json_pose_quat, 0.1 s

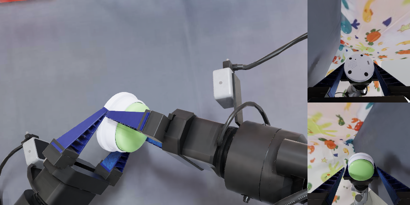R 387 -26 173, 57 69 -46, -30 -34 -89, 103. L 398 -7 160, 60 -79 11, 30 35 89, 88. Camera 309 -40 754, 17 -4 -98, -28 -96 -1
{"right": {"position": [0.387, -0.026, 0.173], "rotation": [0.492, -0.801, 0.293, -0.174], "gripper": 0.103}, "left": {"position": [0.398, -0.007, 0.160], "rotation": [0.741, 0.566, 0.356, 0.067], "gripper": 0.088}}

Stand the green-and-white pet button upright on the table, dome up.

{"right": {"position": [0.386, -0.025, 0.171], "rotation": [0.491, -0.802, 0.292, -0.173]}, "left": {"rotation": [0.740, 0.567, 0.355, 0.067], "gripper": 0.075}}
